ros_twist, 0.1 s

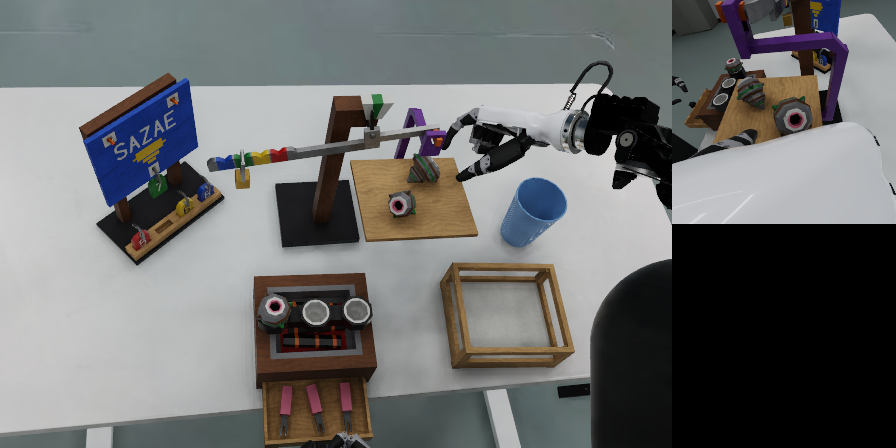R 535 -98 140, -21 88 -42, 97 13 -20, 54, tips -45 113 187, -44 185 202, -49 123 148, -68 130 137, -88 137 128. L 179 95 26, 75 2 -67, 3 -100 0, 30, tips 36 111 189, 39 178 201, 43 125 148, 65 130 140, 85 134 133. Camera 21 201 850, 50 -15 -86, -7 -99 13

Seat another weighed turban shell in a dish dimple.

right_twist: {linear: {x: 0.017, y: 0.015, z: -0.011}, angular: {x: -0.04, y: 0.07, z: -0.02}}
right_gripper: {position: 0.060}
right_thumb: {thumb_x: 0.000, thumb_y: 0.000, thumb_z: 0.000}
right_index: {index_x: 0.000, index_y: 0.000, index_z: 0.000}
right_middle: {middle_x: 0.000, middle_y: 0.000, middle_z: 0.000}
right_ring: {ring_x: 0.000, ring_y: 0.000, ring_z: 0.000}
right_little: {little_x: 0.000, little_y: 0.000, little_z: 0.000}
left_twist: {linear: {x: 0.000, y: 0.000, z: 0.000}, angular: {x: 0.00, y: 0.00, z: 0.00}}
left_gripper: {position: 0.035}
left_thumb: {thumb_x: 0.000, thumb_y: 0.000, thumb_z: 0.000}
left_index: {index_x: 0.000, index_y: 0.000, index_z: 0.000}
left_middle: {middle_x: 0.000, middle_y: 0.000, middle_z: 0.000}
left_ring: {ring_x: 0.000, ring_y: 0.000, ring_z: 0.000}
left_little: {little_x: 0.000, little_y: 0.000, little_z: 0.000}
